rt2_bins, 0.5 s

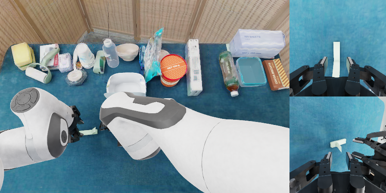R 377 160 114, -4 67 -74, -15 73 67, 30. L 368 273 86, 1 -8 -100, 98 19 0, 40. Camera 237 9 835, 36 3 -93, 10 -99 1

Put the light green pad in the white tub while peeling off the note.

0 128 128 128 128 128 128 164 127 128 120 128 128 130 135
